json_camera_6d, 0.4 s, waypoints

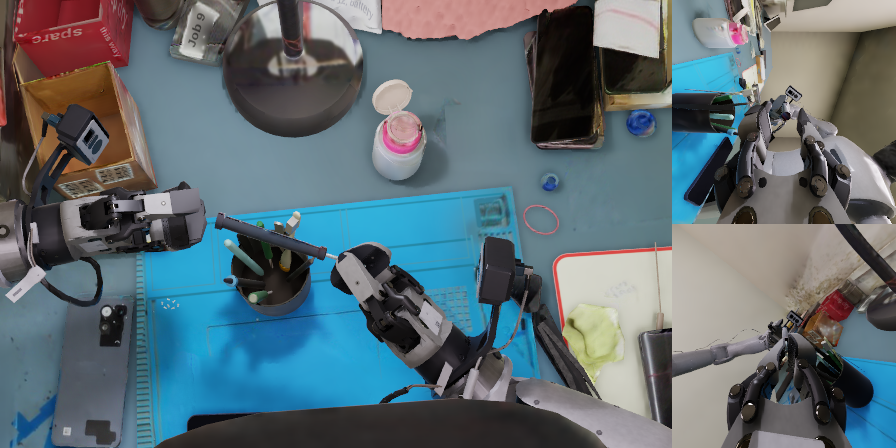R 10 34 817, -70 -70 -15, 19 -38 91, 3. L -136 -16 827, 98 -20 7, 1 -26 -96, 32. Camera 1022, 0 -23 -97
{"right": {"position": [0.010, 0.034, 0.817], "rotation": [0.688, -0.610, -0.394, 0.186, -0.377, 0.907], "gripper": 0.003}, "left": {"position": [-0.136, -0.016, 0.827], "rotation": [-0.208, -0.944, 0.256, 0.015, -0.265, -0.964], "gripper": 0.032}}

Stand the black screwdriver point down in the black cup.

{"right": {"position": [0.010, 0.033, 0.817], "rotation": [0.689, -0.608, -0.394, 0.186, -0.378, 0.907], "gripper": 0.000}, "left": {"position": [-0.130, -0.013, 0.826], "rotation": [-0.218, -0.942, 0.257, 0.029, -0.269, -0.963], "gripper": 0.033}}
